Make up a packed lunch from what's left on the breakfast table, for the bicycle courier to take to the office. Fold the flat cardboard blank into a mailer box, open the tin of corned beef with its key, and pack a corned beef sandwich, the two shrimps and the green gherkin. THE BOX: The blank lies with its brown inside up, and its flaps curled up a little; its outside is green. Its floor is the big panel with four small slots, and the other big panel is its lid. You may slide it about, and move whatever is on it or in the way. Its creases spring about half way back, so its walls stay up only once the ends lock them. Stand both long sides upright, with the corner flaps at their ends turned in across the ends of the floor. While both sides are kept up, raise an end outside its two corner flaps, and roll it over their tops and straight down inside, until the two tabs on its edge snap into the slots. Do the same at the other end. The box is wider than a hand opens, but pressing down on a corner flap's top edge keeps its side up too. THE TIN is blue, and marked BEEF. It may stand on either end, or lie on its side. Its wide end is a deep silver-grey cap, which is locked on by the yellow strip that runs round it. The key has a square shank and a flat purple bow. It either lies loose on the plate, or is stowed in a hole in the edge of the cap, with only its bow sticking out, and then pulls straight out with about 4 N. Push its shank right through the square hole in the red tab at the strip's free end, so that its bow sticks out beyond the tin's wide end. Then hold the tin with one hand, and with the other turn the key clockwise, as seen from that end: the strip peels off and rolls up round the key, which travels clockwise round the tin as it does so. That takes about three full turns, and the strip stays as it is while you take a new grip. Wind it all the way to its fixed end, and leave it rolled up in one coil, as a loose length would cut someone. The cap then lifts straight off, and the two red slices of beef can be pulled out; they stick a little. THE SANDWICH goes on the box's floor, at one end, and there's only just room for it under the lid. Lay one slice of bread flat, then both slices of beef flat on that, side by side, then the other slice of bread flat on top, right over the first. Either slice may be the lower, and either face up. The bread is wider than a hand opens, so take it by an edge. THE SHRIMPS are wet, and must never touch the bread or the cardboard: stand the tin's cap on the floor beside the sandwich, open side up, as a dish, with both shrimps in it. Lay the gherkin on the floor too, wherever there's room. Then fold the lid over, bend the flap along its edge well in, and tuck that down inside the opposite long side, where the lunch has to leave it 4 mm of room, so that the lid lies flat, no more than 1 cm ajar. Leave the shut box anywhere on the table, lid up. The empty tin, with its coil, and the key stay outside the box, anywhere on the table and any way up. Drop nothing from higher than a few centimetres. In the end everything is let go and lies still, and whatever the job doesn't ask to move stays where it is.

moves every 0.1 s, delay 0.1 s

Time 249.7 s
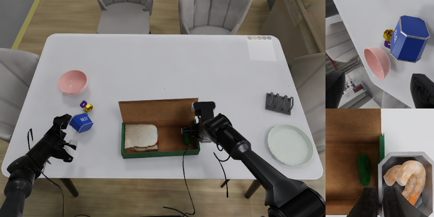C560 R529691334495592539600503505004 L412686338513553584456579458067

R445491501
R447494499501501498500
R448496498502501497500
R470492499502502498500
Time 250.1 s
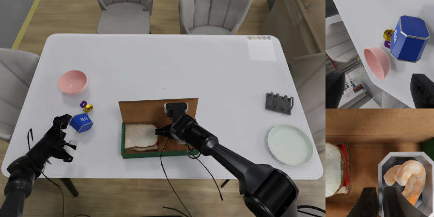C560 R507695334495593537600503506004 L412686338513553584456579458067

R491486500503502498500
R506480502503502498500
R511477504504501498500
R511477504504501499500
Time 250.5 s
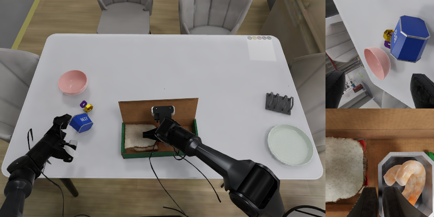C560 R500697333496593536600502506004 L412686338513553584456579458067

R510478504504501499500
R508480503504500499500
R506485503
R504492501
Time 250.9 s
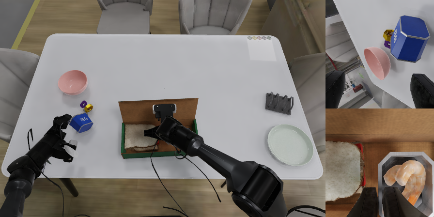C560 R501693334498592539600500505004 L412686338513553584456579458067

R502497501
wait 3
R500512503
R499523504
R498533505
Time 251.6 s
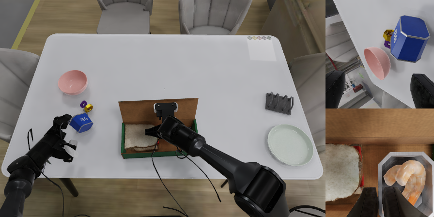C560 R502693334498592540600500505004 L412686338513553584456579458067

R498539505
R498529504
R498524502
R498522501
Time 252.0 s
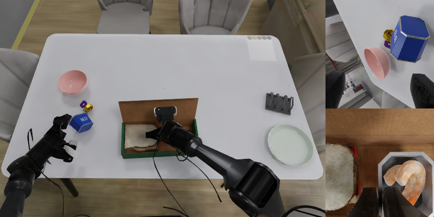C560 R502701335498592540600500506004 L412686338513553584456579458067

R498523500
R498523500
R499520499
R499515499
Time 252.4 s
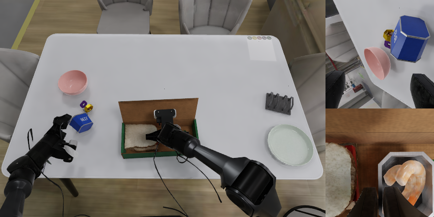C560 R502707336498592540600500506004 L412686338513553584456579458067

R499514499
R499514499
R500515499
R500516498
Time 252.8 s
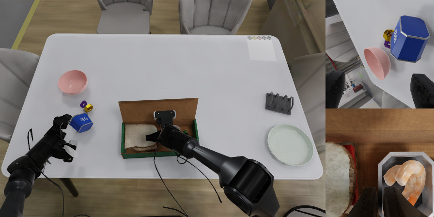C560 R502709336498591541600500506004 L412686338513553584456579458067

R500514498
R500511498
R500509498
R500508498499500501514
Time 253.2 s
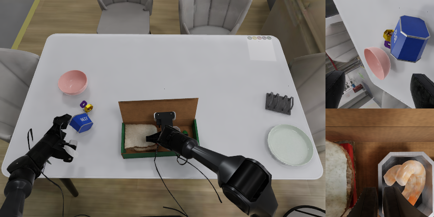C560 R502711336498591541600500506004 L412686338513553584456579458067

R500507498498501501512
R500506498498501500507
R501506497
R500505497
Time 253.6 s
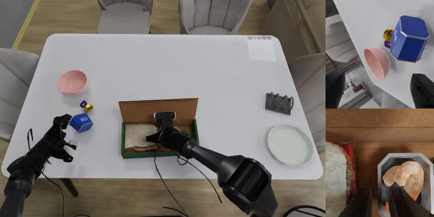C560 R502712336497591541600500506016 L412686338513553584456579458067

R500503498
R500502498
hold
hold
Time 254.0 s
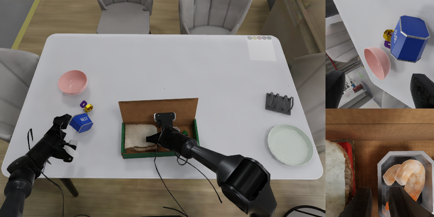C560 R502713336497592540600500505016 L412686338513553584456579458067

hold
hold
R501481497 L517505497499503493495
R501461495 L533511494497507486495
R499443494503494500500 L546515490496509480490
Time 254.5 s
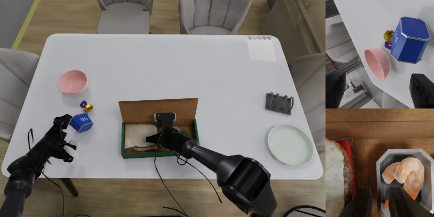C560 R502711335499592538600500504016 L413686338516553584457580458065

R495434494505487500500 L551517487495510477490
R492431494510472497500 L552515485494509476490
R489429494514460494500 L552513483493509475490
R489433497517453490510 L552510480493509474490
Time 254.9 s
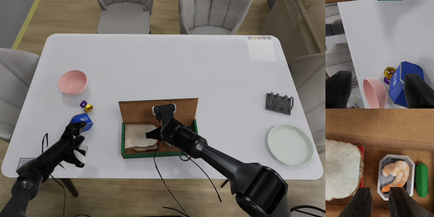C560 R502692334493590543598498521016 L428691334535551578471586457050

R488437500519450487510 L552509477492509474490
R487445504520451484524 L552506475492509473490
R487450507520451482520 L552504474491509473490
R485460514519452480529 L536501481494506480490
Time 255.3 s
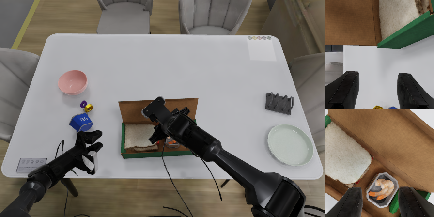C560 R499674335480584550571477567040 L444694328554546570490587452035

R484468521519453478521 L521499489497503488493
R483485529518454476525 L510498494499502493500
R482501534516455475517 L508499496499502495500
R486504525511469483508 L508499495499502495500
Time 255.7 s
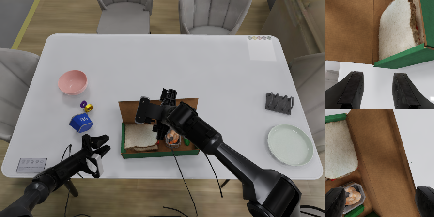C560 R495666341473581552519452586076 L449694325560542568497586449027

R490500514507484493500 L507499495499502495500
R492493506504494501500 L506499496500502496500
R493489504504498504500 L504499498
R493489504503499504500 L502499499
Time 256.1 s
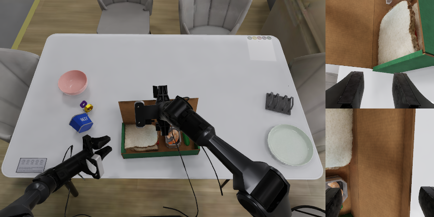C560 R494670345474583549494448585080 L451694324563540567500586448027

R493489504503499504500
R494490504503499504500
R496494502502499502500
R498497501
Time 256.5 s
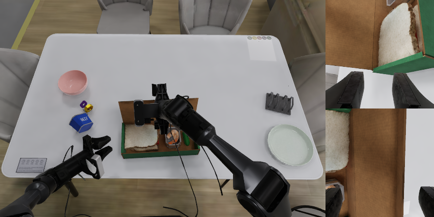C560 R493668345471581551495446584080 L451694324563540567501586448027

R499498501
hold
hold
hold
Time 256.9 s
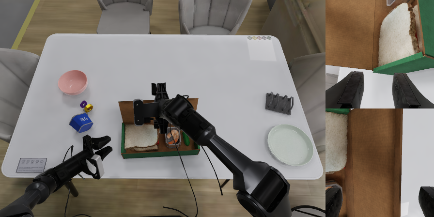C560 R492667346471581551495445584080 L451694324563540567500586448027

hold
R499509505
R499518511
R499526515
R500531516
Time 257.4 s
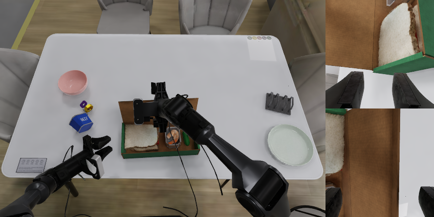C560 R492669348470580552496444583080 L451694324563540566500586448027

R500531516
R500530516
R500525505
R501521495
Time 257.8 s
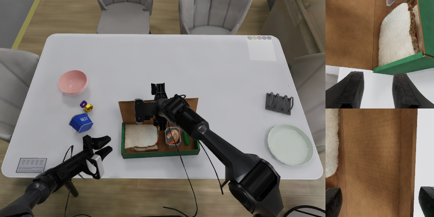C560 R491679353470580552495445583080 L451694324563540566500586448027

R501512477497500500500
R502503465495500500500
R502498456493500501500
R502501452490500500500
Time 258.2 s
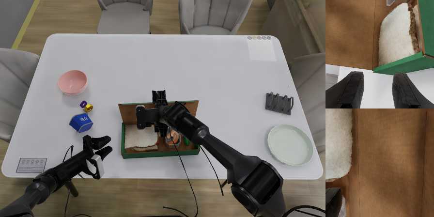C560 R492683348470582549495448585080 L451694324563540566500586448027

R503509450487501499500
R503514450485501498500
R503513463489500498500
R503516466488500498500
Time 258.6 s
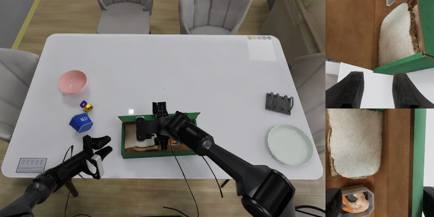C560 R493684335470586541495456590080 L451694324563540566500586448027

R504518467486500498500
R504520466485500497500
R504517472488500497500
R504518475489500496500
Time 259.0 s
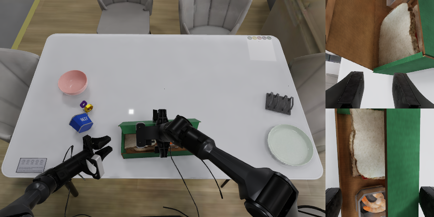C560 R493686328469589533497465593080 L451694324563540566500586448027

R504519478490499496500
R505519478490499496500
R505519479490499496500
R505519480490499496500
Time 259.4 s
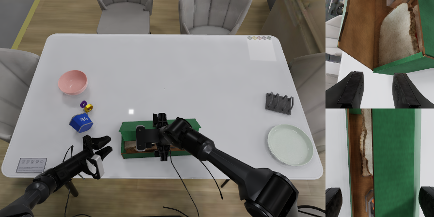C560 R493689325469591528496469595080 L451694324563540566500586448027

R505519480490499496500
R505520480491499496500
R505520480491500496500
R505518483492500496500
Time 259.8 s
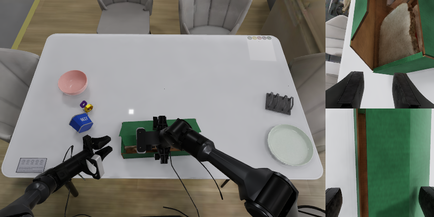C560 R493691323469592525496473596080 L451694324563540566500586448027

R504515485493500496500
R504513487493500497500
R504513487493500497500
R504513487494500496500
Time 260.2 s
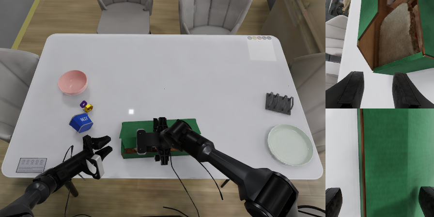C560 R493691322470592524496474596080 L451694324563540566500586448027

R504513487494499496500
R504511489494499496500
R504509491495500497500
R503506494497500498500
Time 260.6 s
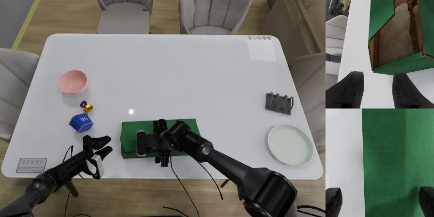C560 R493693320471594520495478597080 L451694324563540566500586448027

R502503497
hold
hold
hold
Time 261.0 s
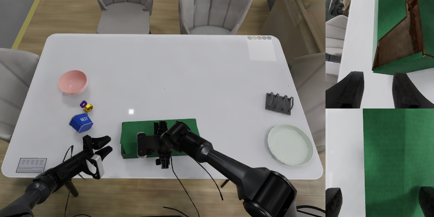C560 R494695319472594518495479598080 L451694324563540566500586448027

hold
L509504509503502499500
L519508518506504498500
L521509522507504498500
L519505524507502499500
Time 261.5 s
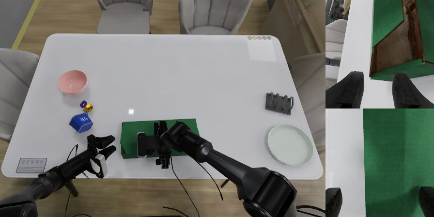C560 R494695319472594518495479598080 L455697326566538565500586450027

L517502522505501499500
L516501519504501499500
L516500518503501500500
L517499517503501500500
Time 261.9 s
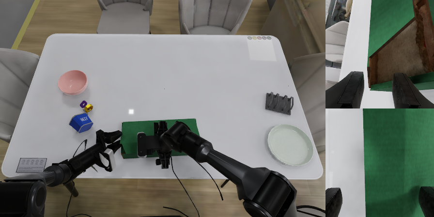C560 R494695319472594518495479598080 L460700333566536566500588452027

L512498512
L506499507
R500491500 L502497503502501501486
R500484499 L501497502502501501486
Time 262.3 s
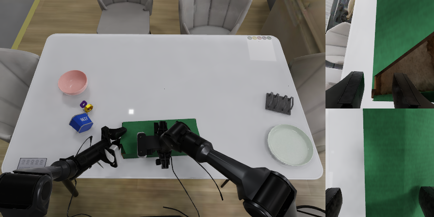C560 R494695319473594518495480598080 L463701336567535566501588453024

R500477499501500500500 L501496502502501501480
R499474500 L501495502502501501486
R498476501503500502500 L501496501
R498482506504500502487
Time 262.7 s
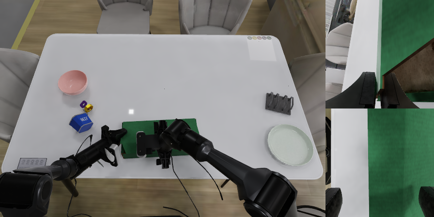C560 R494691318474595516494482598080 L463700337567533567501589455003

R498488510505500502487
R498491512505500502494
R499493514505500502491
R498494516506500502491
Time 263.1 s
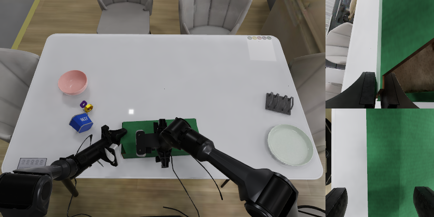C560 R494689318473595517494481598066 L463700337567533567501589454003

R498495518506501502495
R498495518506501502500
R499494515506500502500
R499493513505500502500
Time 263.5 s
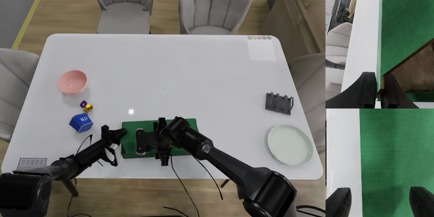C560 R494690320473595518495480598059 L463700337567534566501589454003

R499493511505500501500
R499493511505500501500
R499493510505500502500
R498493510504500502500
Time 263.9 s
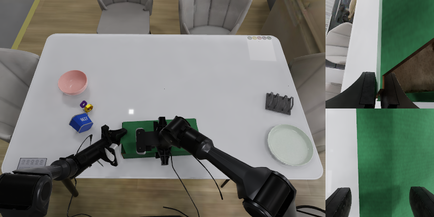C560 R494690321473594519494479598059 L463700337567534566501589454003

R499493508504500502500
R500495506
R500497503
R500497501
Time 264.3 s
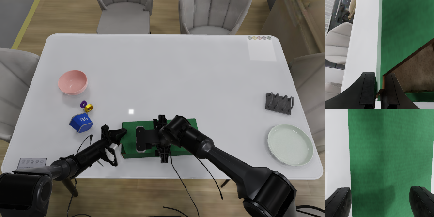C560 R493689323472593522495476597059 L463700337567534566501589454003

R500498500
hold
hold
hold
hold
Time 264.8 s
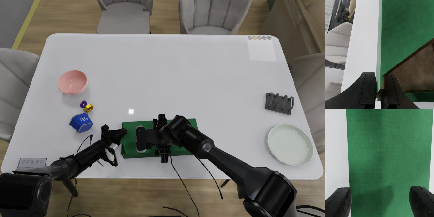C560 R493688323472593522495475597059 L463700337567534566501589454003

hold
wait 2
R501506501
R501512503
R501515504
